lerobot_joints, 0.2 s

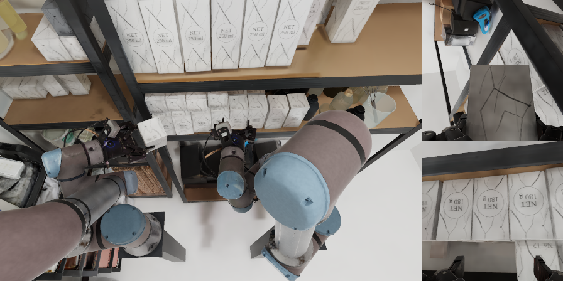R joints 131 -75 149 -230 -138 20, 357 -72 153, 95 -15 -27, 17 99 2, 87. L joints 96 -104 161 -193 -144 61, 301 251 150, 51 -76 -40, 86 39 34, 78. Camera -147 26 876, 50 0 -86, -4 -100 -2
{"right_j1.pos": 131.4, "right_j2.pos": -75.2, "right_j3.pos": 149.5, "right_j4.pos": -230.1, "right_j5.pos": -137.8, "right_j6.pos": 20.0, "right_grip.pos": 100, "left_j1.pos": 96.3, "left_j2.pos": -104.1, "left_j3.pos": 160.6, "left_j4.pos": -192.7, "left_j5.pos": -144.0, "left_j6.pos": 60.6, "left_grip.pos": 89}

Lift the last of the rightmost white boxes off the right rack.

{"right_j1.pos": 123.6, "right_j2.pos": -64.7, "right_j3.pos": 143.0, "right_j4.pos": -240.6, "right_j5.pos": -134.2, "right_j6.pos": 12.9, "right_grip.pos": 100, "left_j1.pos": 116.6, "left_j2.pos": -103.5, "left_j3.pos": 155.9, "left_j4.pos": -180.8, "left_j5.pos": -144.0, "left_j6.pos": 41.4, "left_grip.pos": 69}
